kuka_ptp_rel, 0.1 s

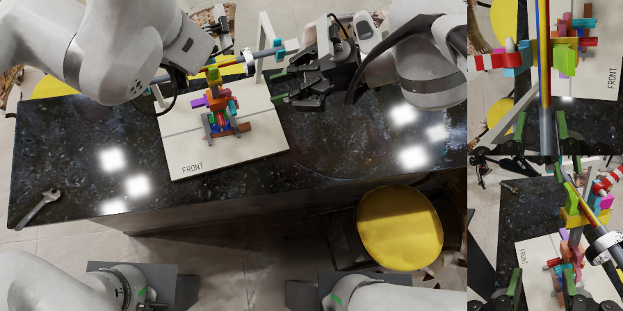R joints -3 -16 8 -141 67 108 -118, 421 -64 327, -3 86 -51, 100 2 -3, 40. L joints -26 -23 4 -138 10 130 46, 459 138 336, 28 0 -96, -92 -30 -26, 27. Camera 75 5 917, 32 2 -95, 4 -100 -1

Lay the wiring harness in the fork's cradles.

R: PTP_REL {A1 0.28, A2 0.56, A3 0.06, A4 -1.79, A5 2.08, A6 0.51, A7 -0.38}
R: GRIP(19.7)
L: PTP_REL {A1 -0.28, A2 1.50, A3 1.13, A4 1.89, A5 -1.78, A6 -0.21, A7 1.88}
L: GRIP(9.2)
